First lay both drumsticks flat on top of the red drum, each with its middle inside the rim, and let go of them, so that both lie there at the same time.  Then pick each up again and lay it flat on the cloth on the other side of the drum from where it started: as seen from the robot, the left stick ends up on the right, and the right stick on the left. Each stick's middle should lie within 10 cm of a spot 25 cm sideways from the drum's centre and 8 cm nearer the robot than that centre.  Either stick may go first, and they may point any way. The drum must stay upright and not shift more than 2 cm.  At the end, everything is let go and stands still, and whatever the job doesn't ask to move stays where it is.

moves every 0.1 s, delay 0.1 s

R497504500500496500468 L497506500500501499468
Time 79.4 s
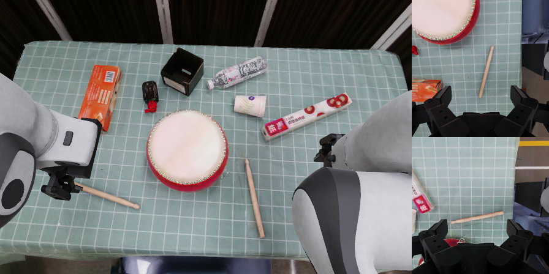C570 R561642277502600501495501400085e555558158 L440642284500600502491502400085e430558165

R494508501500491500468 L493512499500502498468
R485520502500478500471 L483531498499505495470
R478532503500467501486 L474549496498507492485
R468551505499453501500 L466573494496509489500
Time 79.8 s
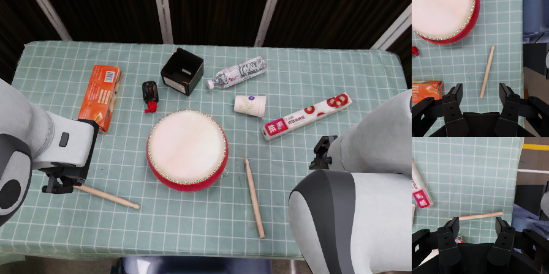C570 R559643277502600502506502400053e557558158 L438645285502600503489503401053e429558166

R462565505498443501500 L461590493495510488500
R460578506497437500500 L464602493494511489500
R461586506497435499500 L469607494494511490500
R467589505497434499500 L479601496494510493500
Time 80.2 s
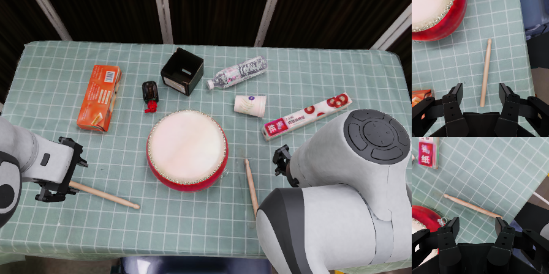C570 R547658279500600503559503419053e562555166 L427668283514599501479504402053e426555176

R473590505497433498500 L488595498495509496500
R483585504497436498500 L495580500495507499500
R490580503498440498500 L499568500496505501500
R497570502498451498500 L500549500497503501500
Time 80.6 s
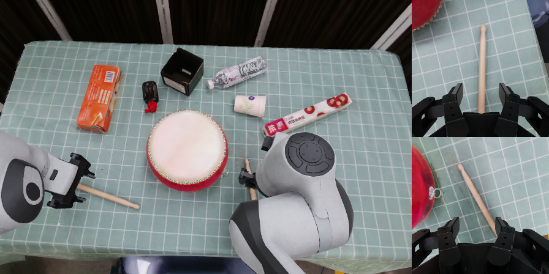C570 R538682280498600502596502473053e562551186 L423693282520598497471503404053e425550200

R501561502499461498500 L499533502498502501500
R503549501499475498500 L498518503
R502539500499485499500 L498509504
R501526500499493499500 L498504503
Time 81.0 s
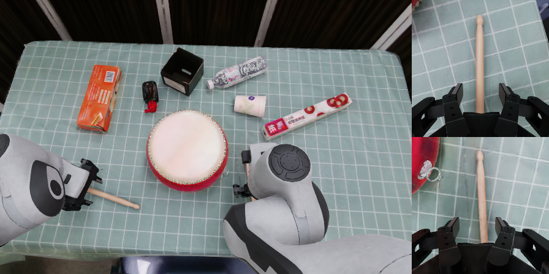C570 R537699280500600501599500511053e557551204 L423703282518598495469501405053e427551214

R500517501500496500500 L499503502
R500510502 L499504501
R500506503 L500504500
R500505502 L500504500
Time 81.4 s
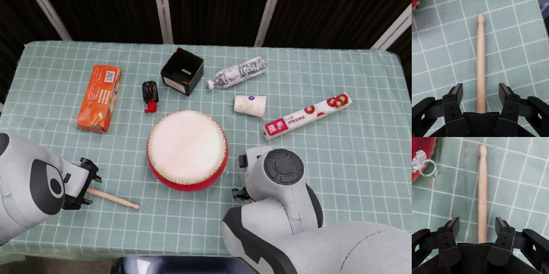C570 R537703280501600501599499515053e554552210 L423703282518598495469501405053e427551215

R501505502 L500504500
R501505501 L500504500
R501505501 L500504500
R501505501 L499504500
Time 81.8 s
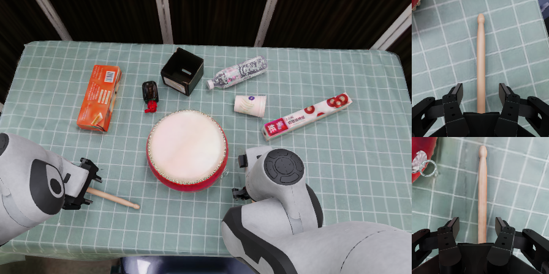C570 R537703280500600501599499515053e554552210 L423703282519598495469501405053e427551215

R500505501 L499504500
R500505501 L499503501
R500505501 L499502501
R500505501 L499502502
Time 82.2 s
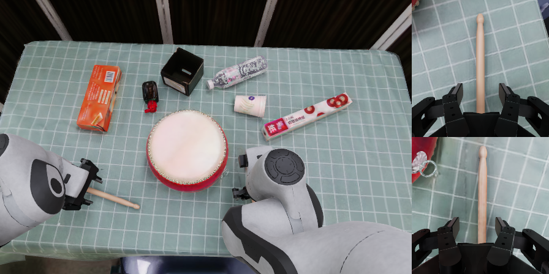C570 R537703280500600501599500516053e554552210 L423704282519598495469501405053e427551216

R500505501 L499501501
R500505501
R500504501
R500502501
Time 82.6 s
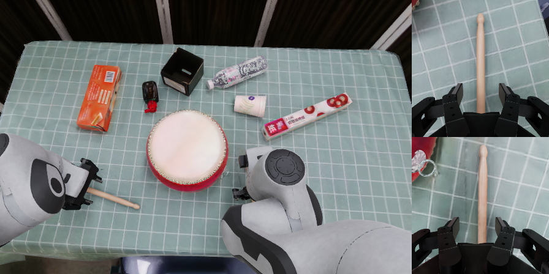C570 R537704280500600501599500516053e554552211 L423704282519598495469501405053e427551216

hold
hold
hold
hold
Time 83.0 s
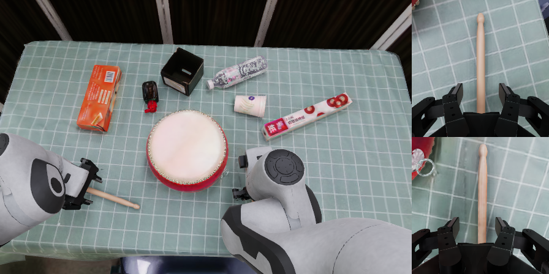C570 R538704280500600501599500516053e554552212 L423704282519598495469501405053e427551216

hold
hold
hold
hold
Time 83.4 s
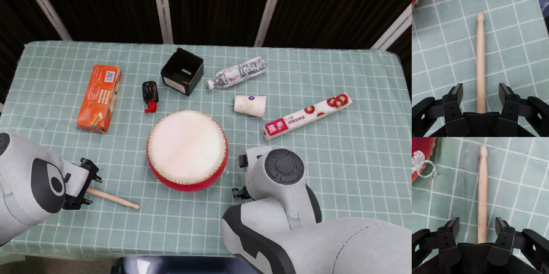C570 R537704280500600501599500516053e553552212 L423704282519598494469500405053e428551217

hold
R503505500 L501505500
R505511500 L502510499
R505511500 L502510499
R505514501 L502513498
R504514501 L502513498
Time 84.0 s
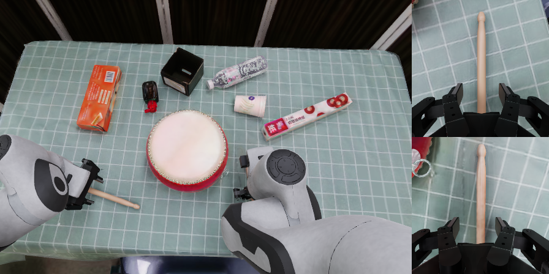C570 R538706280499600501599500516053e553553213 L423706282519598495469501405053e428552219

R503513501 L502512499
R502513502 L502511500
R502512502 L503511500
R500512502 L503510501
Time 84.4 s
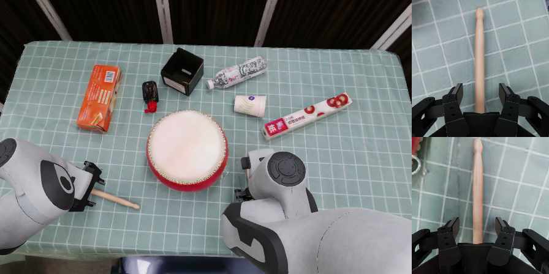C570 R540709280500600500599500515053e551554217 L423709281519598495470501405053e430553223

R499511501 L504510500
R497508501 L504507501
R497505501 L504505501
R496503501 L503502501
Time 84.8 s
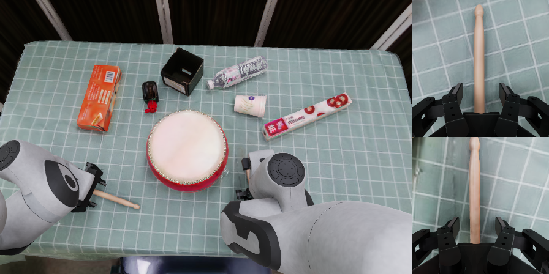C570 R540712280500600500599500515053e549555220 L423711281519598495469501405053e432554226

R497501501 L503501501
R497501501 L503500501
R497501500 L504500501
R497501500 L504500501
R497501500 L504500501
R497501500 L504500501
R497501500 L504500501
R498501500 L503500500
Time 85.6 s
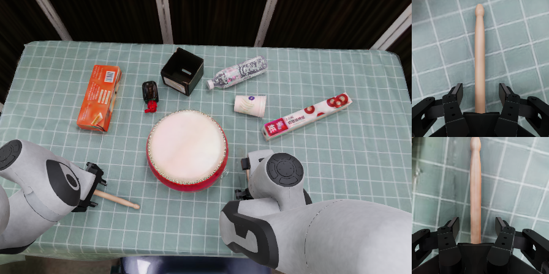C570 R540712280500600500599500516053e549555221 L424712281519598494469500405053e432554227

hold
hold
L498500499
L498500499
